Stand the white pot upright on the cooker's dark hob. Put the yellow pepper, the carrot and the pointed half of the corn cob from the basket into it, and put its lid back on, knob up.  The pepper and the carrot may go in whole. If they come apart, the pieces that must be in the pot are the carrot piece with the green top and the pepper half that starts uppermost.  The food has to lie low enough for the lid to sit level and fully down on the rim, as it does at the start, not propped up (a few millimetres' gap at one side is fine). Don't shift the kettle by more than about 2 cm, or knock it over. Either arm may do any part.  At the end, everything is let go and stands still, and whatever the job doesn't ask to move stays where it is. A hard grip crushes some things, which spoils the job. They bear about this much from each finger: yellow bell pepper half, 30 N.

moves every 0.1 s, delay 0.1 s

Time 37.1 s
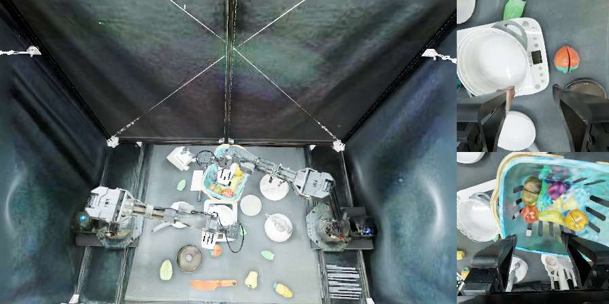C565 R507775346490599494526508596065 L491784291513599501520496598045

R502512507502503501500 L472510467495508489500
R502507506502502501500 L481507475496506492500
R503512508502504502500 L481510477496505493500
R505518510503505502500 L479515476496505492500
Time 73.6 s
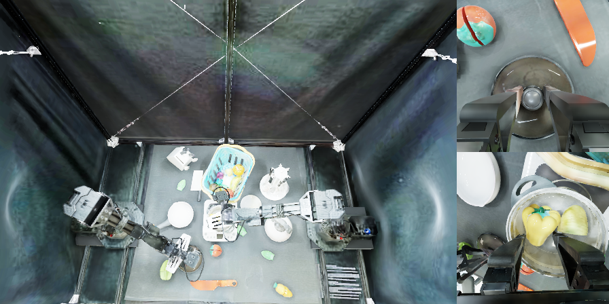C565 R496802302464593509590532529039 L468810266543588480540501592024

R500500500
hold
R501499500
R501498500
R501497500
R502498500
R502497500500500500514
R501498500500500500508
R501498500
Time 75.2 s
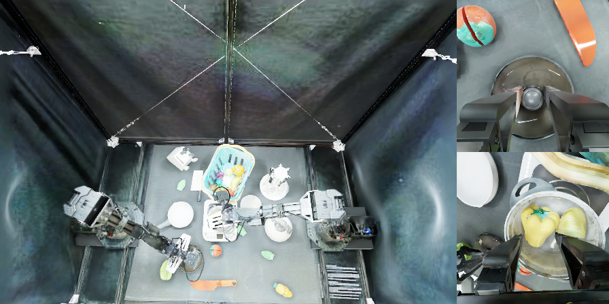C565 R496802303465593509590531529047 L468810266543588480540501592024

R508467496
R509463496
R513458489500494498500
R518455484501490496500
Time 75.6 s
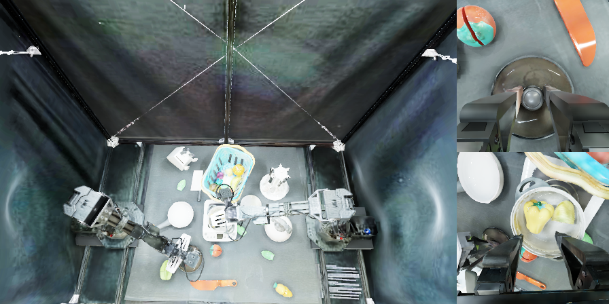C565 R500791302465593509591531529047 L468810266543588480540501592024

R521462477501488496500
R524473472501489497500
R524481470501489497500
R528491469501489495500
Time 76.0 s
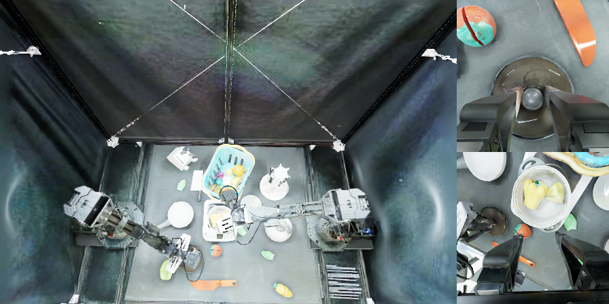C565 R508779295469595506588526540047 L468810266543588480540501592024

R529496469501489495500
R530500469501490495500
R530504469501489495500
R530506469501489495500
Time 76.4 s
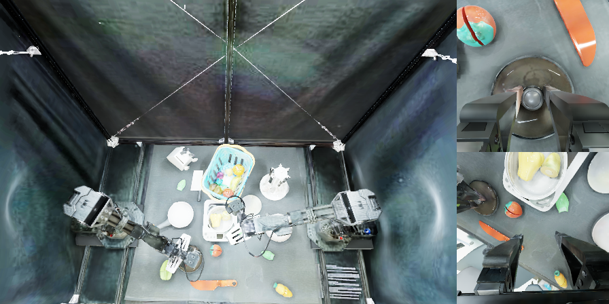C565 R519777285473596504584521551047 L468810266543588480540501592024

R529508469501489495500
R529510469501489495500
R529512469501489495500
R530513470501490495500
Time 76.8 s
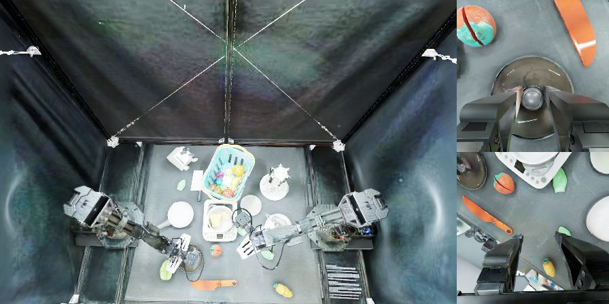C565 R529778275478598502578516561047 L468810266543588480540501592024

R529514470501490494500
R529515470501490494500
R529516470501490494500
R529516470501490495500
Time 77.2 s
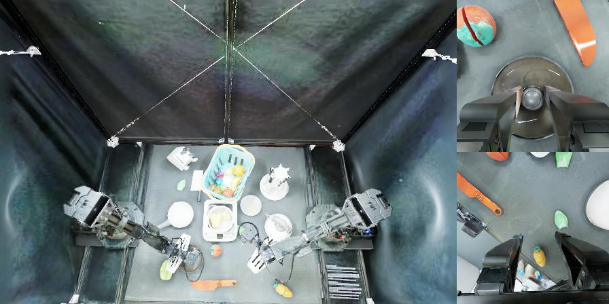C565 R539782265483599501570511571047 L468810266543588480540501592024

R529517470501490495500
R528518471501491495500
R528519471501491495500
R527520471502491494500
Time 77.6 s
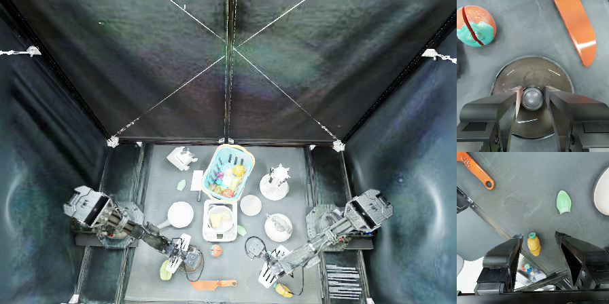C565 R549786255488599499561508579047 L468810266543588480540501592024

R528523472502490494500
R527524474502491494500
R523522478502492494500
R519520482502494495500
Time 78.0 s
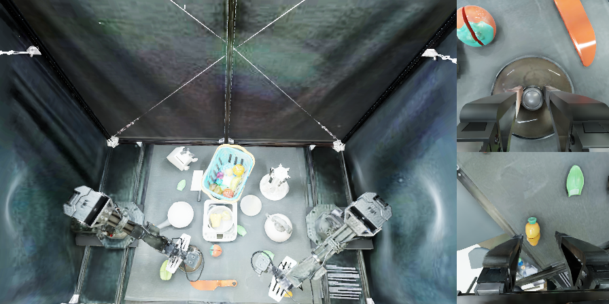C565 R558791245493600499552505585047 L468810266543588480540501592024

R515517486502495496500
R513516488502496496500
R509513493502498497500
R508513494501498497500
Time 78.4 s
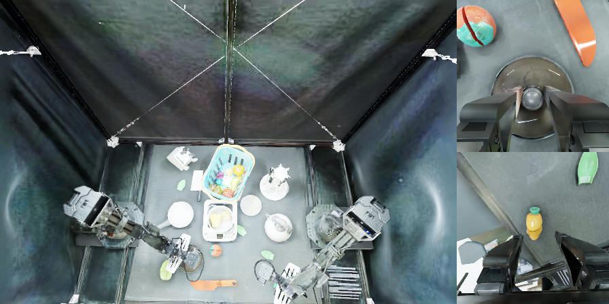C565 R562795241496600500547502588047 L468810266543588480540501592024

R506512495501498498500
R507513495502498497500
R508512494502498497500
R508513495502498497500
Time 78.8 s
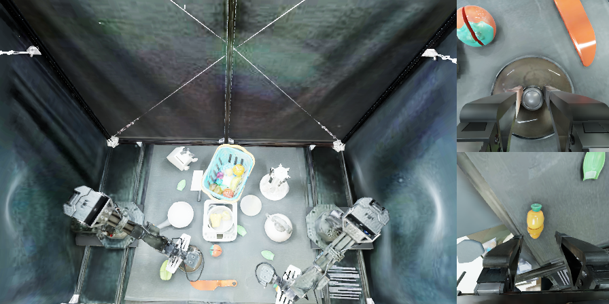C565 R564796239497600500545502589047 L468810266543588480540501592024

R507512494501497498500
R505511496501498498500
R504509498
R504508500502499498500
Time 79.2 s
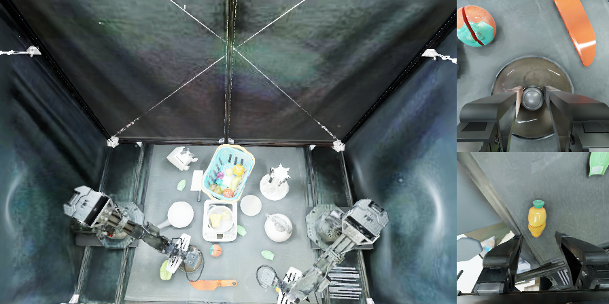C565 R565798238497600499544502590047 L468810266543588480540501592024

R502507500
R503508500
R503508499
R502505500
R500502500
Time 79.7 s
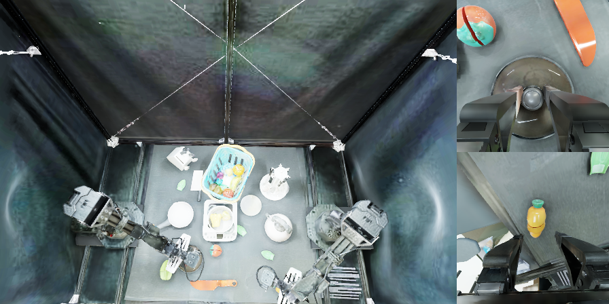C565 R566799237499600501543500590047 L468810266543588480540501592024

hold
hold
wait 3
R500503499500501500508
R501506499500502500508
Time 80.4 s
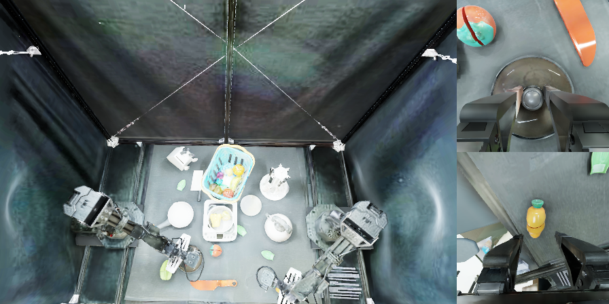C565 R566800238499600501543499590049 L468810266543588480540501592024

R501507498
R501509499500502500500
R502509499500502500500
R502509499500503500500
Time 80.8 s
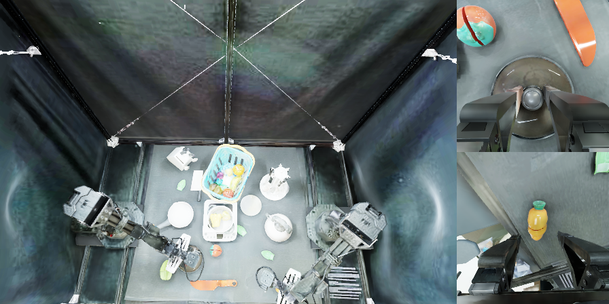C565 R566802237499600501544500590055 L468810266543588480540501592024

R503509499
R503509499500503500500
R503507499
R502507499
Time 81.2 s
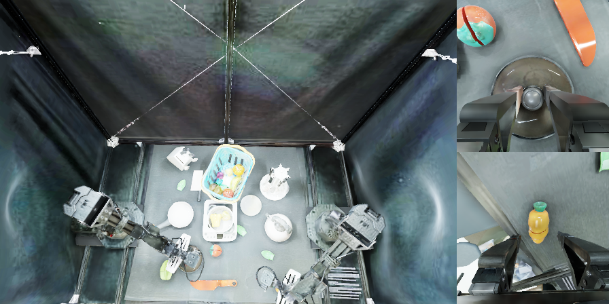C565 R566805236499600501547500589055 L468810266543588480540501592024

R502508500
R502509501
R503510500
R502510501
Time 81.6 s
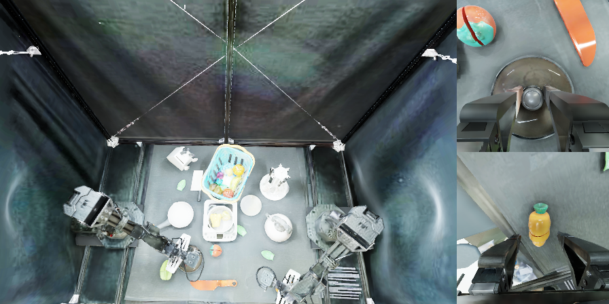C565 R566808236499600501547500588055 L468810266543588480540501592024

R502510500
R502510501
R502507501
R502503501
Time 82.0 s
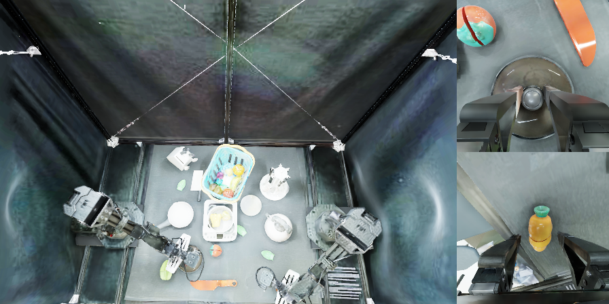C565 R566811236499600501547500588055 L468810266543588480540501592024

R502501500
R503501501
R502501500
R502501501
hold
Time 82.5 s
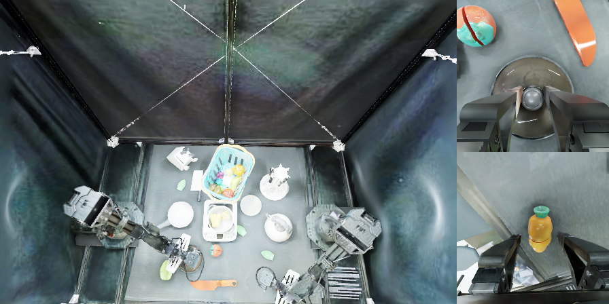C565 R566811236499600501547500588055 L468810266543588480540501592024

hold
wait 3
R500500500500500500494
R500500500500500500494
R500500500500500500489
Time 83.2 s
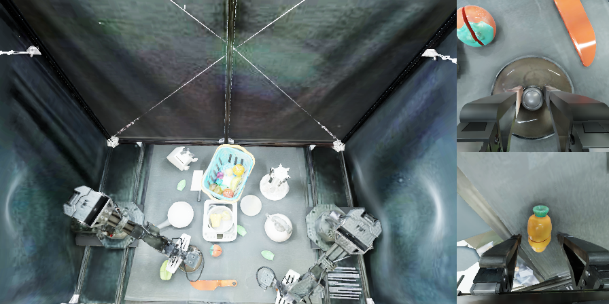C565 R567811236499600501548500588051 L468810266543588480540501592024

R500500500500500500489
R500500500500500500489
R500500500500500500489
R500500500500500500489
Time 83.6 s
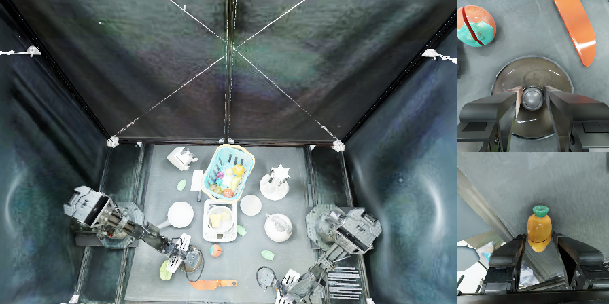C565 R567811236499600501548500588037 L468810266543588480540501592024

R500500500500500500489
R500500500500500500494
R500499500500500500494
R500499500500500500494
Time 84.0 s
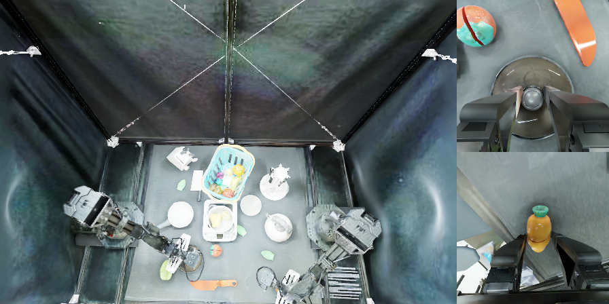C565 R567811236499600501548500588035 L468810266543588480540501592024

R500500500500500500504
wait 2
R500489501
R499478501
R492464507499493499500
R484455513497486498500
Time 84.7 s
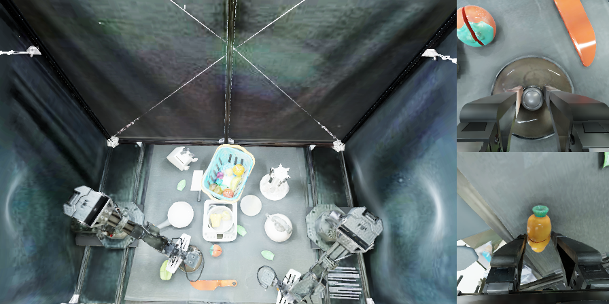C565 R568808237501600502546498589035 L468810266543588480540501592024

R474455526496483497500
R469457534496483497500
R469464534496485498500
R472470531496486499500
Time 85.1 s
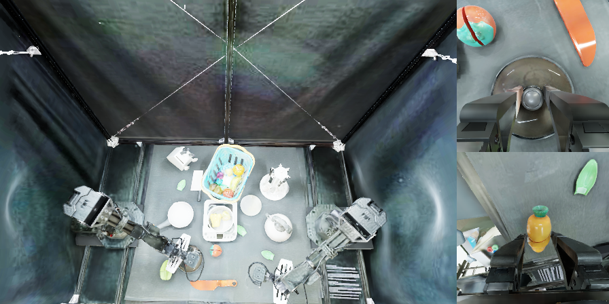C565 R561795247506600500525498597035 L468810266543588480540501592024

R475475527496487499500
R475476527497487499500
R473477528497487499500
R474479528497488499500
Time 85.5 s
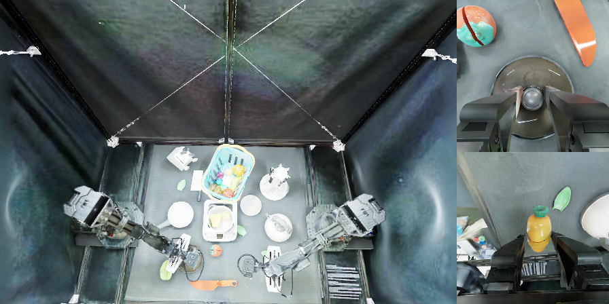C565 R553787257510599499506501600035 L468810266543588480540501592024

R473482529497488498500
R472483530497487498500
R473484529497488498500
R473486530498488498500
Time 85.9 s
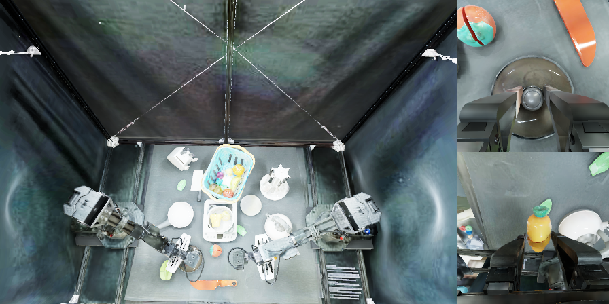C565 R545781268514599498489504599035 L468810266543588480540501592024

R473487531498487498500
R473487530498488499500
R472488531498488499500
R471489532498487498500
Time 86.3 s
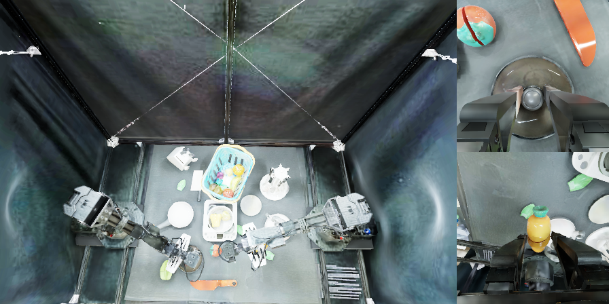C565 R537778278518598498473507596035 L468810266543588480540501592024

R471490531498487498500
R471492532497487498500
R470493532497487498500
R471494531498488499500
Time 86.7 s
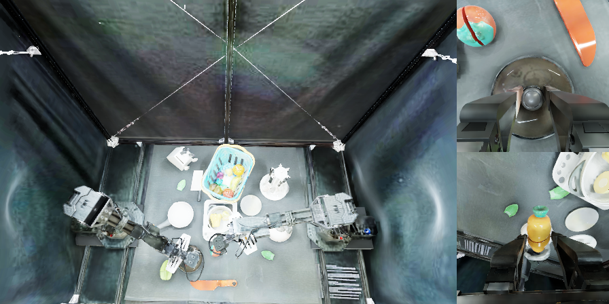C565 R527776288522597499457511589035 L468810266543588480540501592024

R470498531498488499500
R469501530498486498500
R470501528498487499500
R473507522498488499500
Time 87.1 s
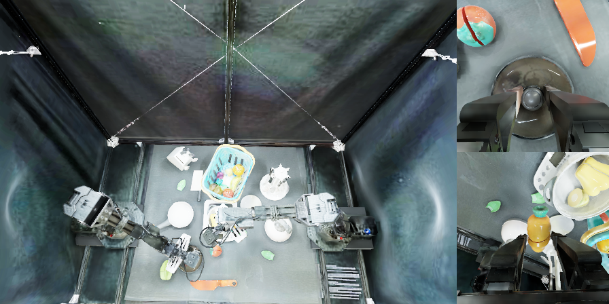C565 R517776298526597500443515581035 L468810266543588480540501592024

R476510517498490500500
R479510513498491500500
R483507510499492500500
R486504509499494500500
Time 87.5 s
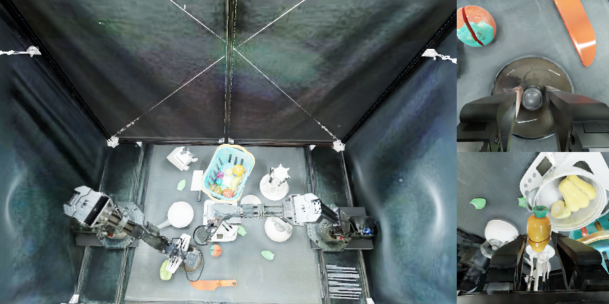C565 R510781303529596502433518572035 L468810266543588480540501592024

R489503507499496501500
R491502505499496501500
R493501503499497501500
R493501504499497501500
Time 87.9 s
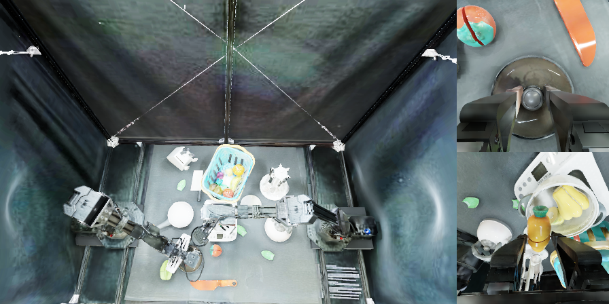C565 R507785304530595503430520568035 L468810266543588480540501592024

R493502503499497501500
R493501504498497502500
R495498503499498502500
R496496502
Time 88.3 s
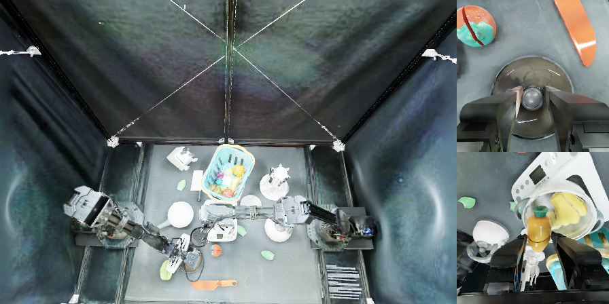C565 R506787304531595504428521566035 L468810266543588480540501592024

R496494503
R496494503
R497494502
R497494503
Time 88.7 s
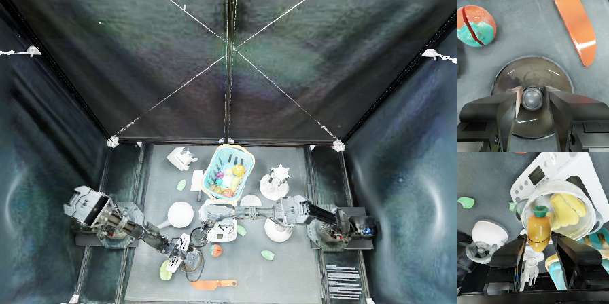C565 R505788305531595504427521566035 L468810266543588480540501592024

R498494502
R498495501
R499496501
R500497501
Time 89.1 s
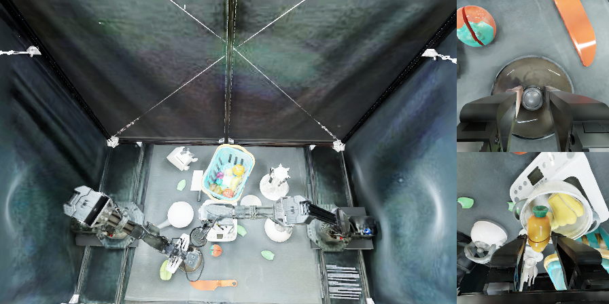C565 R504787305530595504427520565035 L468810266543588480540501592024

R500497500
R500498500
R500498499
R500498500
R500498500
R500498500
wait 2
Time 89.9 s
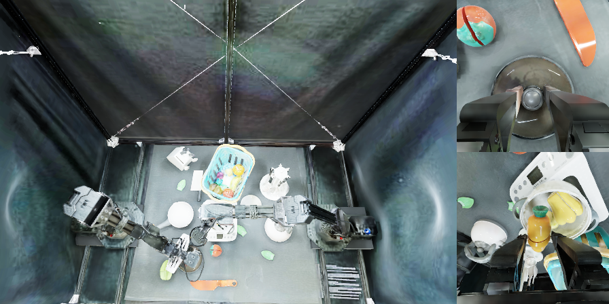C565 R504786305529596503427520565035 L468810266543588480540501592024

hold
R501503500
R501506500
R502509499
R503510499
R503509500
R503509500
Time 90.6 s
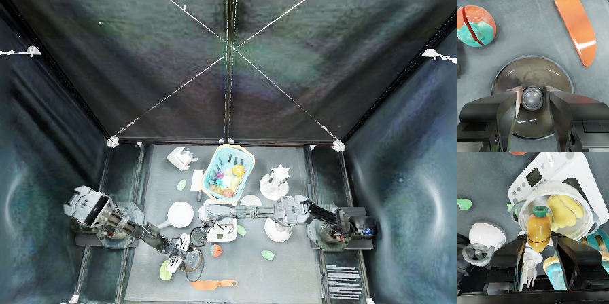C565 R504789305529596503427520565035 L468810266543588480540501592024

R503510500
R503510499
R503511499
R503510499
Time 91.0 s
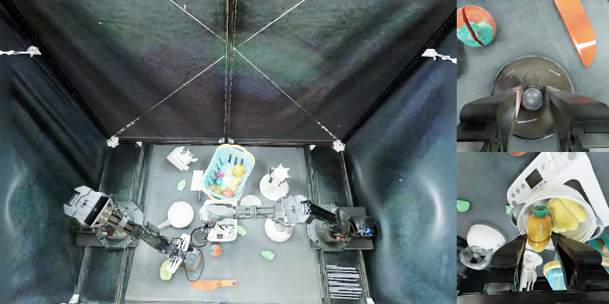C565 R505791305529596503426520565035 L468810266543588480540501592024

R503511499
R503510499
R502509499
R502509500
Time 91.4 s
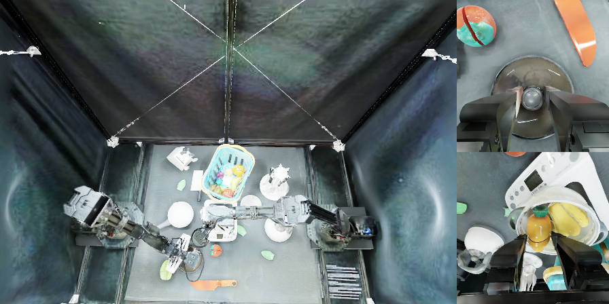C565 R505794305528596503426519565035 L468810266543588480540501592024

R502510499
R503512499
R502512499
R502510499
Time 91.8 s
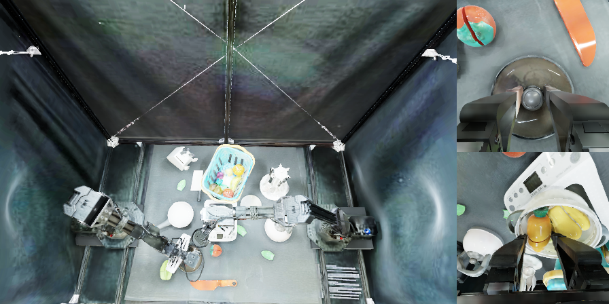C565 R505796305528596503426519565035 L468810266543588480540501592024

R503509499
R503509500
R503508499
R503507499
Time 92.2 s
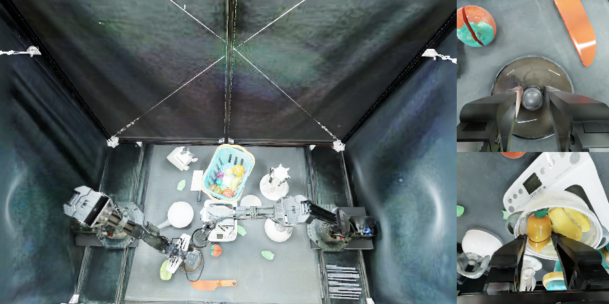C565 R505796305528596503426519565035 L468810266543588480540501592024

R503507499
R502506499
R502506500
R502505499
R501504499
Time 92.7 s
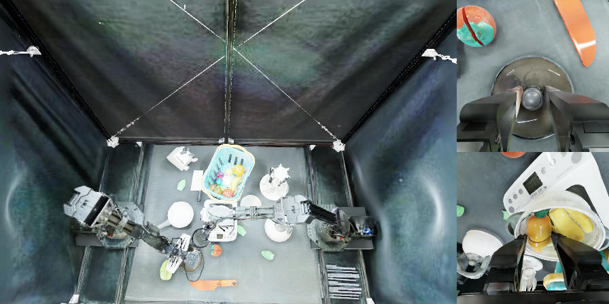C565 R506797305528596503427520565035 L468810266543588480540501592024

R500504500
R500504499
R500500500
hold
R500499500
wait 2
R499498500500500501514
R499498500500500501508
R499499500500500501505
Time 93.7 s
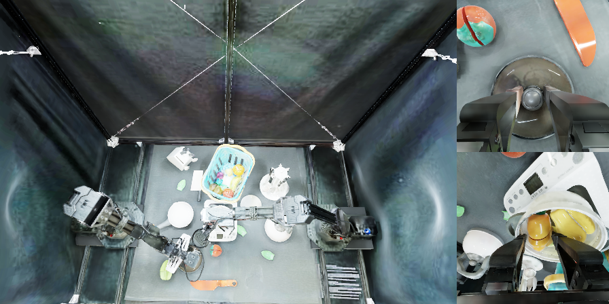C565 R506797305529596503427520565038 L468810266543588480540501592024

hold
hold
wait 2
R497487500
R495475499
